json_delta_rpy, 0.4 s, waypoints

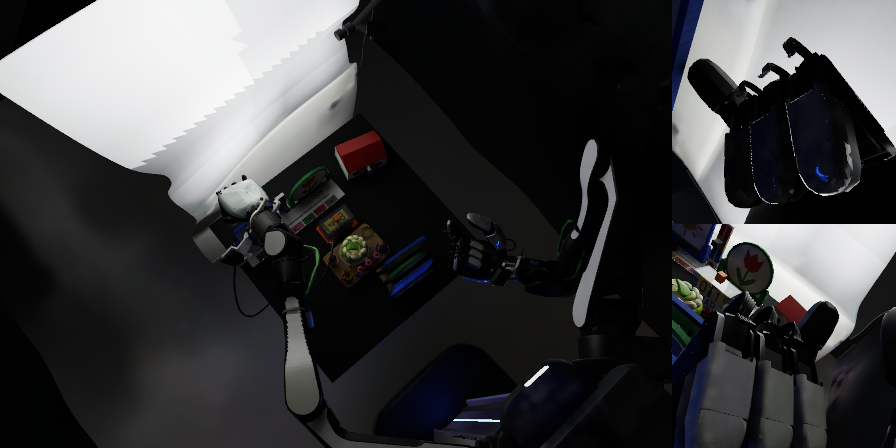R 294 -175 228, 91 -31 29, -42 -63 65, 26, tips 40 98 67, 43 45 73, 23 74 5, 38 72 -9, 49 71 -26. L 626 131 126, 0 -36 -93, 100 -5 2, 17, tips 34 -94 73, 35 -50 74, 17 -76 7, 31 -76 -4, 42 -79 -24. Camera 215 248 1392, 21 -19 -96, -68 -74 0

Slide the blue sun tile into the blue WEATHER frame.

{"right": {"position": {"x": -0.6, "y": 2.5, "z": 1.8}, "rotation": {"roll": 0.1, "pitch": -0.2, "yaw": 0.3}, "grip": 0.34, "thumb": {"thumb_x": 0.0, "thumb_y": -0.4, "thumb_z": -0.1}, "index": {"index_x": 0.0, "index_y": 0.5, "index_z": -0.1}}, "left": {"position": {"x": -51.4, "y": 39.4, "z": 37.4}, "rotation": {"roll": -0.2, "pitch": 0.0, "yaw": 0.1}, "grip": 0.23, "thumb": {"thumb_x": 0.0, "thumb_y": 0.6, "thumb_z": -0.2}, "index": {"index_x": 0.0, "index_y": -0.4, "index_z": -0.2}, "middle": {"middle_x": -0.1, "middle_y": 0.0, "middle_z": -0.1}, "little": {"little_x": -0.1, "little_y": 0.0, "little_z": -0.1}}}
